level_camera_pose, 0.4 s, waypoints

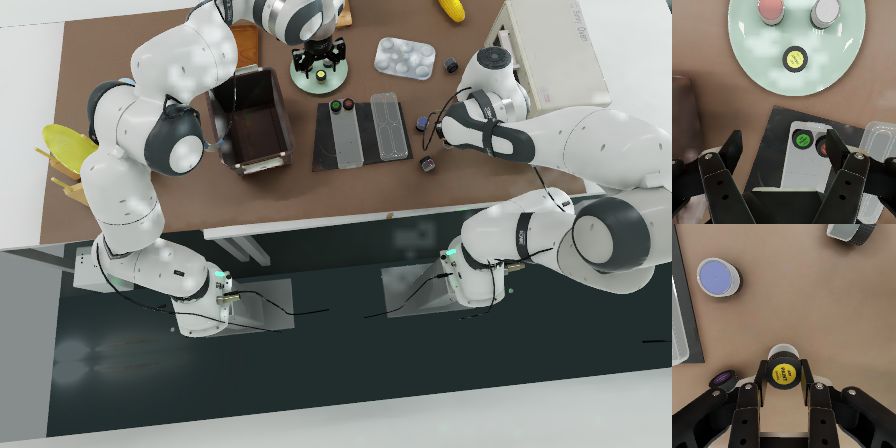R 323 1022 558, 0 100 1, 99 0 13, 34. L -57 949 732, 0 100 0, 96 0 27, 77. Camera 1086, -1 96 28, 100 1 0
R581756390500600501599500513034 L486737433500600500596500527077

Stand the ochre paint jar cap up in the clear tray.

R548741399500600500599500513000 L451728442500600500590500543077
